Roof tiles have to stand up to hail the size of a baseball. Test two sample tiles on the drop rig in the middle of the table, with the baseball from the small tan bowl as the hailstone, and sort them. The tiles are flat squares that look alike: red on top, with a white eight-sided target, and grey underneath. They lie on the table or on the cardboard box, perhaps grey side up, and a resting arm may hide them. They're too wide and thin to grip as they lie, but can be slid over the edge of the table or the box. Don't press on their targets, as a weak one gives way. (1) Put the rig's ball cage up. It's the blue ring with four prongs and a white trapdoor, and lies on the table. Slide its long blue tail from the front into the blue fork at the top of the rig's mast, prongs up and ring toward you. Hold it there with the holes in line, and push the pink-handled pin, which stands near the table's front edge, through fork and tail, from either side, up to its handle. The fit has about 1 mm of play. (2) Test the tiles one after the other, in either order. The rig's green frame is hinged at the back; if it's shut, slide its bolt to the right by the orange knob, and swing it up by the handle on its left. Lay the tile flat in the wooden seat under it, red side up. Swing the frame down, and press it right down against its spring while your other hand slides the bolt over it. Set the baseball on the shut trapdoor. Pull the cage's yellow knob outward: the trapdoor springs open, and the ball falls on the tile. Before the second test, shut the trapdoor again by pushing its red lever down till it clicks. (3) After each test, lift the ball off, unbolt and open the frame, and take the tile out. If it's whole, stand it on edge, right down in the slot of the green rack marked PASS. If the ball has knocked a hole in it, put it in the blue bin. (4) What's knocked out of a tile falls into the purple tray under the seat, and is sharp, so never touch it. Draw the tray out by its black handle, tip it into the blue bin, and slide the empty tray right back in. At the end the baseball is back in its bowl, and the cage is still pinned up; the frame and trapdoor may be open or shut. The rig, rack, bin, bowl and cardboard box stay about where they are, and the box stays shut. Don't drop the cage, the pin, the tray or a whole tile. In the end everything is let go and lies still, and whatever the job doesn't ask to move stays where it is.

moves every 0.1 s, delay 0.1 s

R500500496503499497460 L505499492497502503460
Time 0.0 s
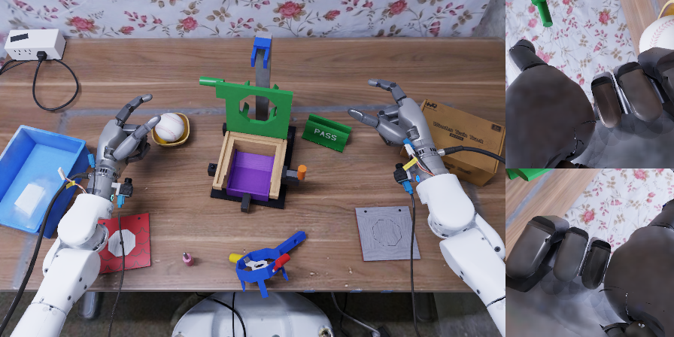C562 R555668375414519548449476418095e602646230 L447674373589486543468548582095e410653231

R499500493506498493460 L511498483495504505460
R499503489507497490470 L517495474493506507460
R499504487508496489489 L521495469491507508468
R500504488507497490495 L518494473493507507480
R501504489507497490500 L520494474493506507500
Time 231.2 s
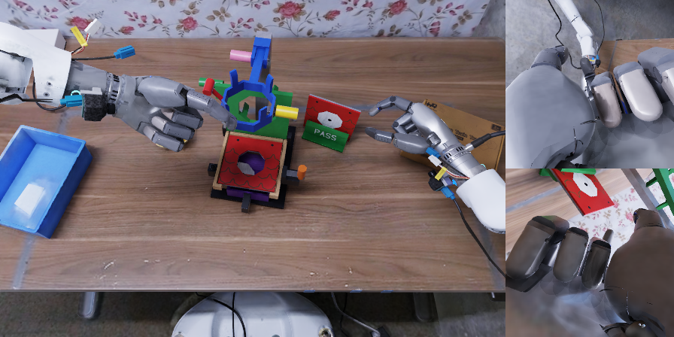C562 R560670364414543527467494406034e620606251 L492614326583489445525595517020e387584265

L515524493483492507500
L514525495484492508500
L512527497484491509500
L510528499485490510500e508490508
L508528500486490511500e508487508
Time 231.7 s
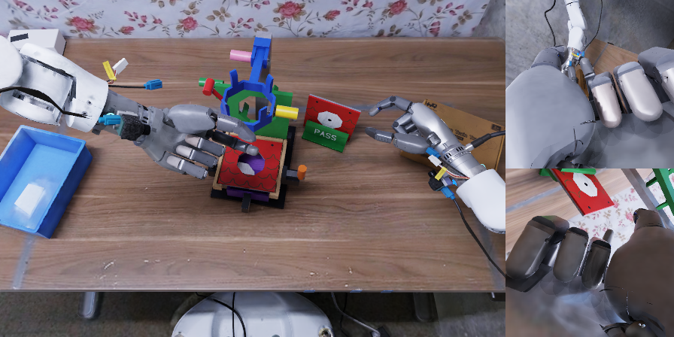C562 R560670364414543527467494406034e620606251 L500625323592486463512599491020e390584268

L505530502487490512500
L504531502488489512500
L502533502490487512500
L501535499491487512500
L499538496493486511500
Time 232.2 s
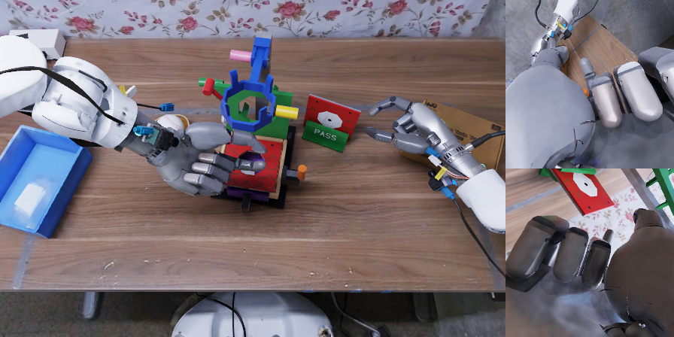C562 R560670364414543527467494406034e620606251 L503639325599498485498596471020e392580271

L497540497494485511500
L496540495496485510500
L496539496498486509500
L497528495499490505500
L497529495500490504500
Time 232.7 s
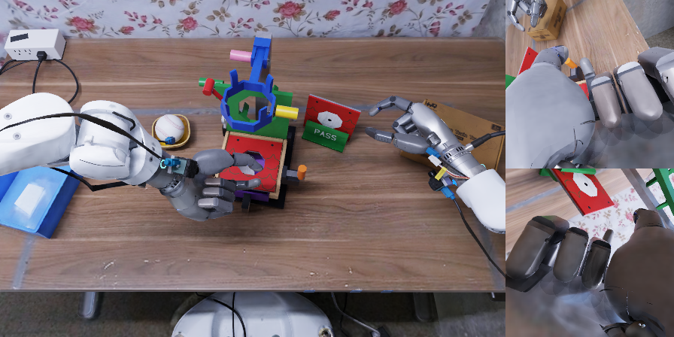C562 R560670364414543527467494406034e620606251 L501656326598514511490593464020e390581268

L495534500502487505500
L496533497501489504500
L497533497501489503500e502509502
L496535502502487503500e505511505
L497532499502489503500
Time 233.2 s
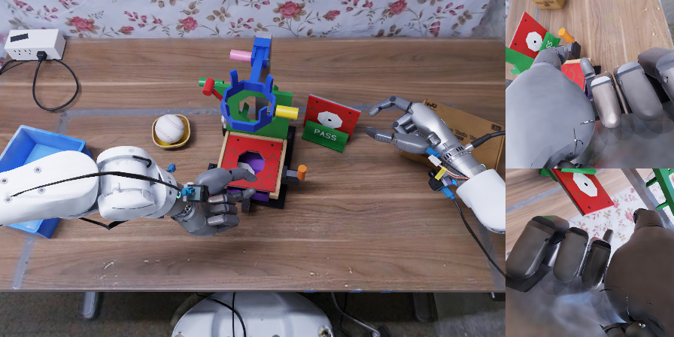C562 R560670364414543527467494406034e620606251 L498670328592520533492594466020e389587267

L499533499502489503500
L499532501502489502500
L499531499501490501500
L500521498500494501500
L501516499501495501500e510505508
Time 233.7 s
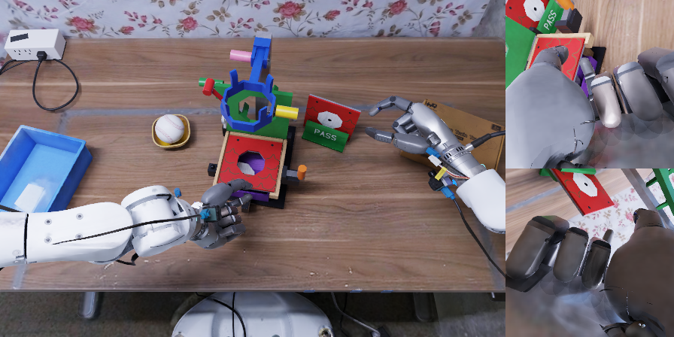C562 R560670364414543527467494406034e620606251 L497684330583521551495595469020e393594270

L500514502502494501500e511504509
L499515501501495501500
L500513500501496500500
L500511501501496500500
L500510501501497500500
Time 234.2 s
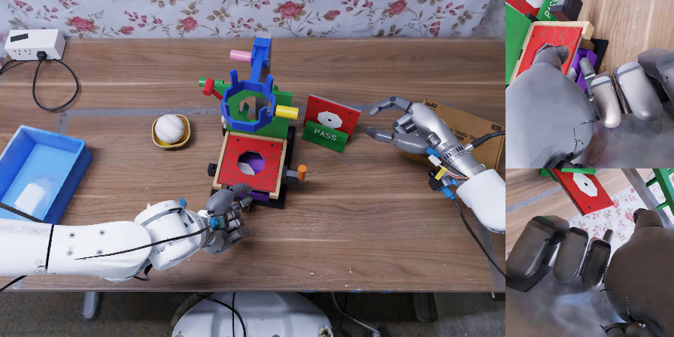C562 R560670364414543527467494406034e620606251 L496690332578521559497596471020e397598273

L500510501501497500500
L500509502501497500500e508502506
L500509500500497500500e509500507
L500505501
L499502501
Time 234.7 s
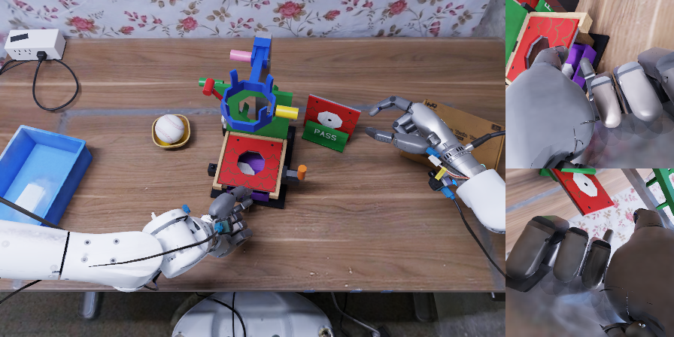C562 R560670364414543527467494406034e620606251 L497694332575520563498596472020e400600275

hold
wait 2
L501500505502500500500
L503500509504499500500
L504501512505498500500
L504502511504498499500
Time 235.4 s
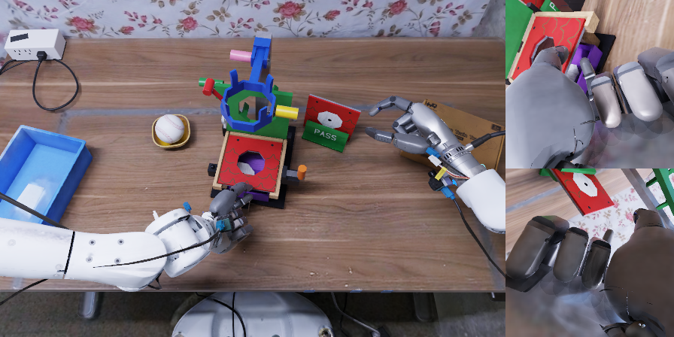C562 R560670364414543527467494406034e620606251 L497693335574518565499597475020e401601276

L503501510504499499500
L502500507
L502501505502499500500
L502501506502499500500
L503501507503499499500
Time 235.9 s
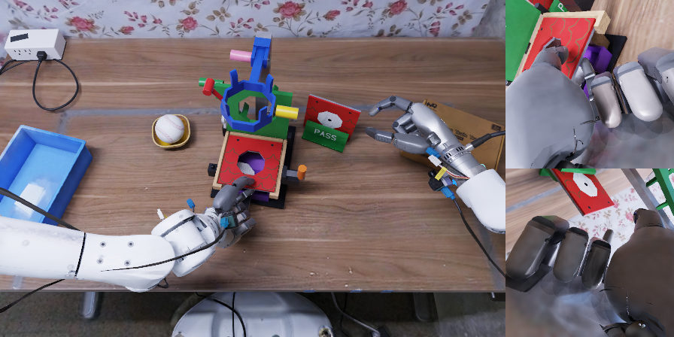C562 R560670364414543527467494406034e620606251 L498694339573514567500598480020e404603277

L502500508503499499500
L502501506
L501500503
hold
hold
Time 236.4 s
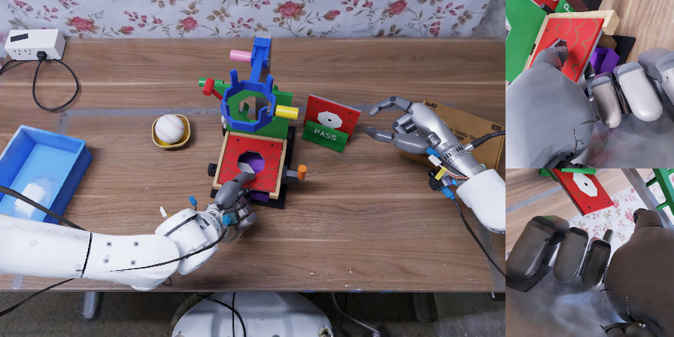C562 R560670364414543527467494406034e620606251 L498694342572511568501599483020e405604277

hold
L501500500501500500479
L501500500501500500479
hold
hold
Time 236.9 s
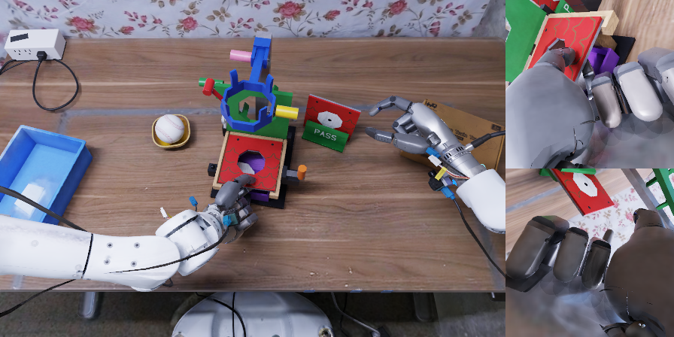C562 R560670364414543527467494406034e620606251 L498694342572511569501599484006e405604277

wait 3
L500493500
L500486499
L492477488498499499497
L483473477497498497497
L473477483494498495497
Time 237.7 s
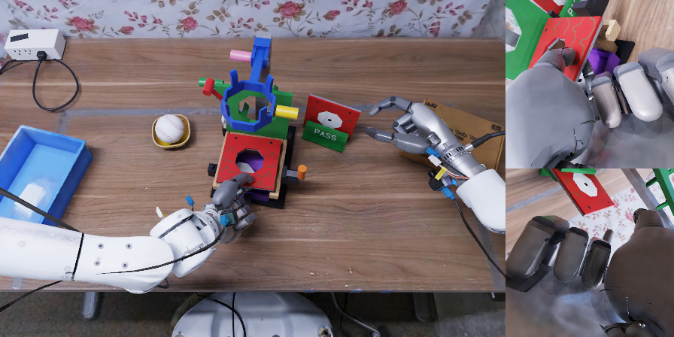C562 R560670364414543527467494406034e620606251 L497688339572511569502599483006e401601275

L468484494492498494497
L464483504493497494497
L477485506496498496497
L476487506496499495497
L471488506495499493497
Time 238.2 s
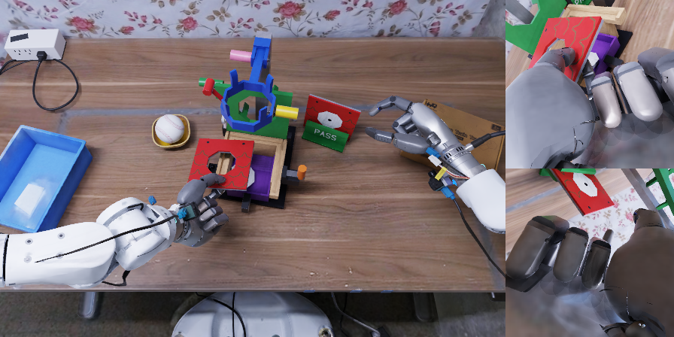C562 R560670364414543527467494406034e620606251 L483682336571513569511595471006e387593263

L460487510495498494497
L473490509497499496497
L473491509498500496497
L468491507497502495497
L459491510496501496497
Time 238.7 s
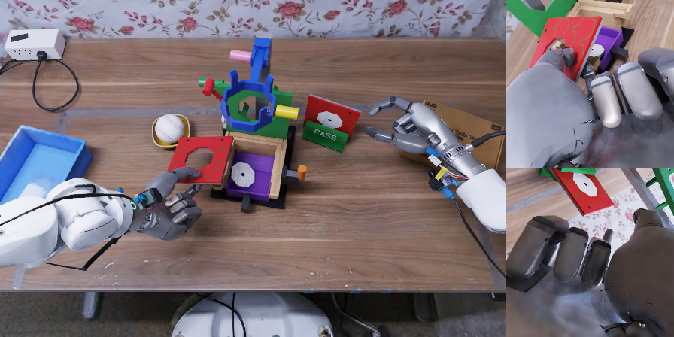C562 R560670364414543527467494406034e620606251 L470678337573512568519591463006e379589252

L471493509498500498497
L472493508499502499497
L468494505498505499497
L458493510499504499497
L470493510
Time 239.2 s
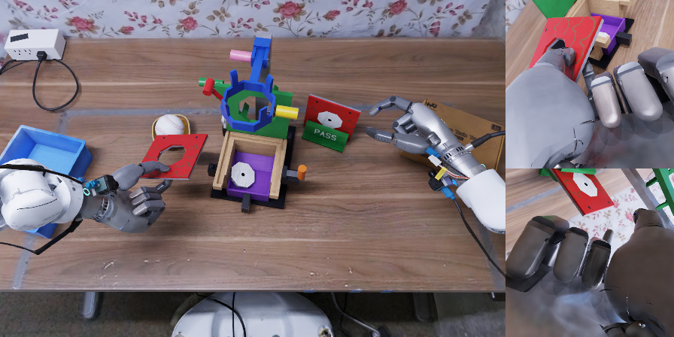C562 R560670364414543527467494406034e620606251 L454676339577512563520588457006e376587246

L471494507500503502497
L468493504500506503497
L459492507500506504497
L471493507500503503497
L473493506501503504497
